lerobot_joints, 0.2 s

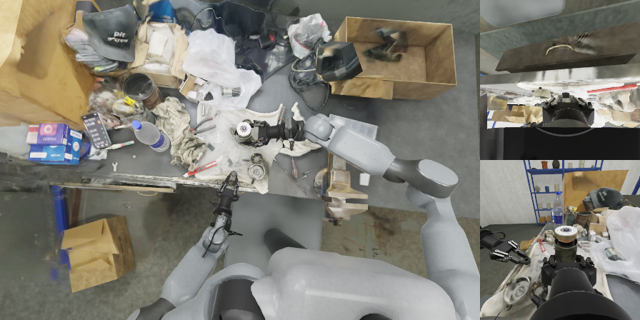R joints -5 76 -62 63 47 -2 -34, 452 261 84, -6 87 -49, 100 7 0, 63. L joints 109 -48 -17 -108 153 13 17, 295 276 29, 87 -12 -48, 13 99 -1, 24. Camera 185 239 1065, 17 2 -99, 12 -99 0
{"right_j1.pos": -4.8, "right_j2.pos": 76.0, "right_j3.pos": -62.2, "right_j4.pos": 63.1, "right_j5.pos": 46.8, "right_j6.pos": -2.0, "right_j7.pos": -34.4, "right_grip.pos": 70, "left_j1.pos": 109.3, "left_j2.pos": -48.2, "left_j3.pos": -17.3, "left_j4.pos": -108.0, "left_j5.pos": 153.0, "left_j6.pos": 13.5, "left_j7.pos": 16.9, "left_grip.pos": 27}

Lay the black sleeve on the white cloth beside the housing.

{"right_j1.pos": -4.8, "right_j2.pos": 76.0, "right_j3.pos": -62.2, "right_j4.pos": 63.1, "right_j5.pos": 46.8, "right_j6.pos": -2.0, "right_j7.pos": -34.4, "right_grip.pos": 63, "left_j1.pos": 102.9, "left_j2.pos": -44.6, "left_j3.pos": -18.2, "left_j4.pos": -106.6, "left_j5.pos": 147.5, "left_j6.pos": 10.0, "left_j7.pos": 14.8, "left_grip.pos": 0}
